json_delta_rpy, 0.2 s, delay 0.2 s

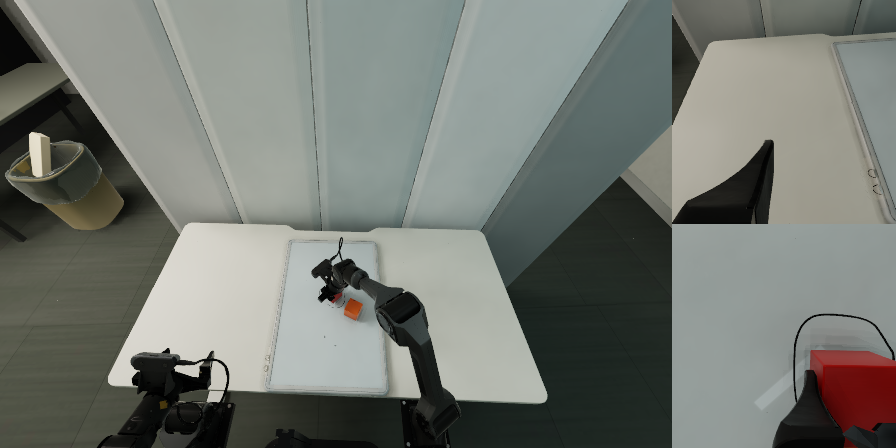R 397 -43 51, 15 16 -98, 70 -71 -1, 50. L 113 304 289, 84 1 -55, -4 -100 -8, 100. Camera -74 -52 1000, 65 0 -76, -1 -100 0

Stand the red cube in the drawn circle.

{"right": {"position": {"x": -0.2, "y": 0.3, "z": -0.7}, "grip": 0.45}}
